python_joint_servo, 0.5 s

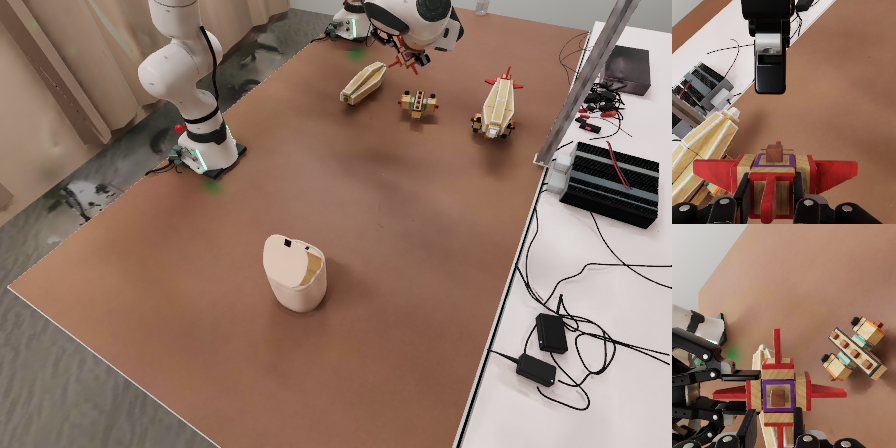R joints -1 18 23 -100 45 105 -53, 512 -139 329, -32 70 -64, 71 -27 -65, 30. L joints -79 19 25 -109 62 160 -56, 463 -78 300, 72 -31 -63, -63 -66 -40, 31. Camera 861 -1146 848, -33 52 -78, 87 50 -3
right.servo_j([-0.010, 0.315, 0.393, -1.739, 0.789, 1.841, -0.922])
right.gripper.move(0.030)
left.servo_j([-1.384, 0.331, 0.438, -1.904, 1.084, 2.785, -0.982])
left.gripper.move(0.031)

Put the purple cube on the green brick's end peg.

right.servo_j([-0.010, 0.309, 0.394, -1.750, 0.790, 1.842, -0.922])
right.gripper.move(0.031)
left.servo_j([-1.389, 0.334, 0.442, -1.902, 1.076, 2.783, -0.973])
left.gripper.move(0.000)
